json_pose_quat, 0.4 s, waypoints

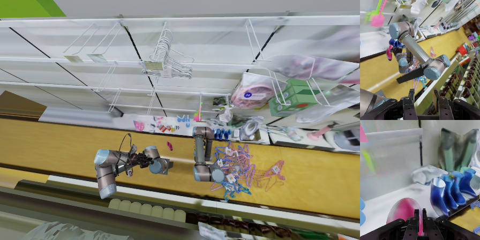R 397 -212 416, 74 -32 -59, -45 -89 -7, 8. L 53 253 1131, 0 -71 -71, -51 -61 61, 36. Camera 81 2 1898, 37 10 -92, 11 -99 -6
{"right": {"position": [0.397, -0.212, 0.416], "rotation": [0.073, 0.863, -0.223, 0.447], "gripper": 0.008}, "left": {"position": [0.053, 0.253, 1.131], "rotation": [0.367, 0.891, -0.245, 0.102], "gripper": 0.036}}

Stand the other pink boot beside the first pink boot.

{"right": {"position": [0.421, -0.058, 0.281], "rotation": [0.000, 0.886, -0.084, 0.456], "gripper": 0.000}, "left": {"position": [0.053, 0.252, 1.132], "gripper": 0.037}}
